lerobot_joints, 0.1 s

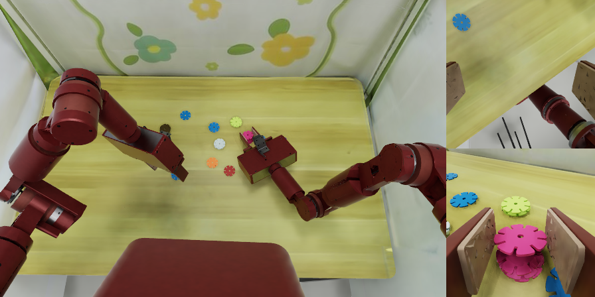R joints -16 97 99 63 -24 -66 -12, 532 -68 30, 82 47 -34, 50 -87 1, 31. L joints 17 95 -48 -92 -69 117 -52, 355 118 224, -14 -35 -93, -40 -83 38, 74. Camera 120 -11 930, 38 1 -93, 4 -100 0
{"right_j1.pos": -15.9, "right_j2.pos": 96.9, "right_j3.pos": 99.5, "right_j4.pos": 63.2, "right_j5.pos": -23.6, "right_j6.pos": -65.9, "right_j7.pos": -12.3, "right_grip.pos": 42, "left_j1.pos": 16.9, "left_j2.pos": 94.7, "left_j3.pos": -47.8, "left_j4.pos": -92.0, "left_j5.pos": -68.7, "left_j6.pos": 116.7, "left_j7.pos": -52.2, "left_grip.pos": 100}

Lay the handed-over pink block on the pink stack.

{"right_j1.pos": -15.9, "right_j2.pos": 96.9, "right_j3.pos": 99.5, "right_j4.pos": 63.2, "right_j5.pos": -23.6, "right_j6.pos": -65.9, "right_j7.pos": -12.3, "right_grip.pos": 35, "left_j1.pos": 17.1, "left_j2.pos": 94.7, "left_j3.pos": -47.6, "left_j4.pos": -91.9, "left_j5.pos": -68.7, "left_j6.pos": 116.8, "left_j7.pos": -52.3, "left_grip.pos": 100}
